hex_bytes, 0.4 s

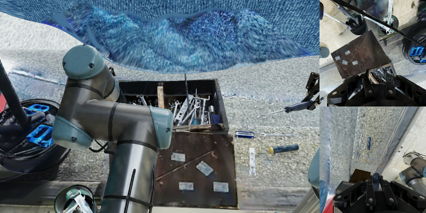R 498 728 700, -43 89 -12, 28 0 -96, 26. L -103 649 552, 15 94 30, -90 0 44, 52. Camera 1097, 0 73 69, 100 0 0

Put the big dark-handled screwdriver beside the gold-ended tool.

CC18F2A928537FF8D1FF4800800800800800800684
